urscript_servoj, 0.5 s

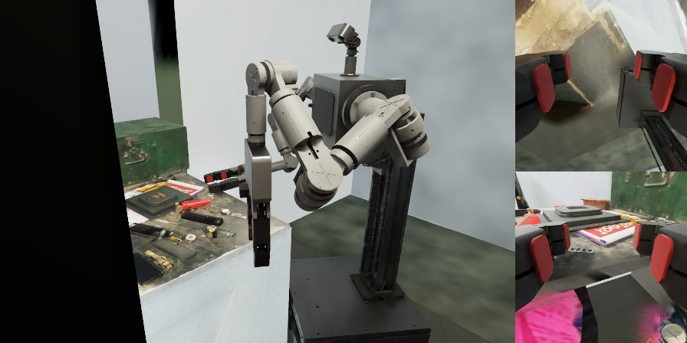R joints -67 44 143 87 -77 -94 -36, 538 -337 32, 97 20 -15, 20 -98 2, 106. L joints -148 -62 126 -112 -73 133 -65, 377 431 149, -1 -1 -100, -2 -100 1, 106. Camera 459 1214 656, -10 -93 -34, -99 10 0
servoj([-1.1623, 0.7749, 2.5012, 1.5126, -1.3466, -1.6434, -0.6287]) # right
rq_move(0) # right
servoj([-2.5852, -1.0781, 2.1928, -1.9562, -1.2695, 2.3251, -1.1308]) # left
rq_move(0) # left

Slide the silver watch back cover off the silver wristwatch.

servoj([-1.1684, 0.7803, 2.4972, 1.5220, -1.3449, -1.6525, -0.6497]) # right
